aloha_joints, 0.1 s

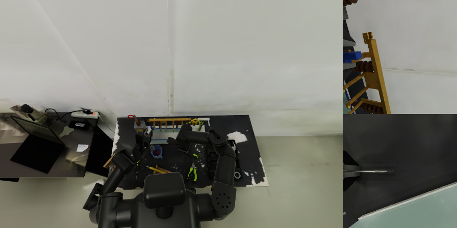R joints -79 -24 111 -85 -85 69 -8, 368 -155 18, -6 -12 -99, 90 -44 0, 3. L joints -3 35 -22 -133 42 42 24, 473 103 248, 87 -34 -35, -36 -93 0, 25. Camera 44 -28 1300, 46 -3 -89, -6 -100 0
[-0.048, 0.605, -0.379, -2.317, 0.732, 0.729, 0.424, 0.23, -1.375, -0.425, 1.939, -1.491, -1.487, 1.203, -0.141, 0.03]

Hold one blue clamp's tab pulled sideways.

[-0.083, 0.584, -0.402, -2.275, 0.718, 0.724, 0.411, 0.24, -1.375, -0.425, 1.939, -1.491, -1.487, 1.203, -0.141, 0.00]
